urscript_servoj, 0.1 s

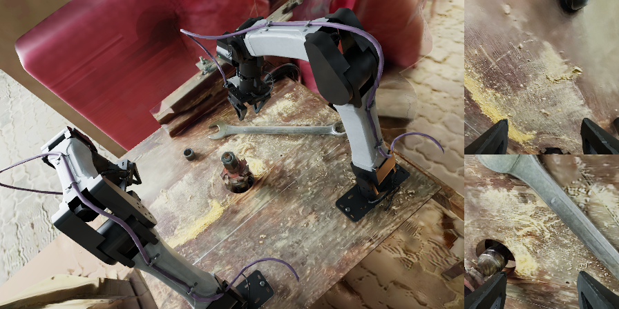R joints 9 113 94 -69 -16 10, 369 -122 120, -1 28 -96, -2 -96 -28, 51. L joints 8 123 110 -84 3 -55, 385 271 123, -10 -7 -99, 89 -46 -6, 54. Camera -88 85 751, 51 -12 -85, -57 -78 -24
servoj([0.1619, 1.9651, 1.6372, -1.2065, -0.2847, 0.1795]) # right
rq_move(109) # right
servoj([0.1330, 2.1384, 1.9266, -1.4676, 0.0562, -0.9638]) # left
rq_move(102) # left

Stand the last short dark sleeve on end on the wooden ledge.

servoj([0.3328, 2.1033, 1.8847, -1.2082, -0.2472, -0.1652]) # right
rq_move(108) # right
servoj([0.1511, 2.0743, 1.9151, -1.4303, 0.0081, -0.9321]) # left
rq_move(96) # left
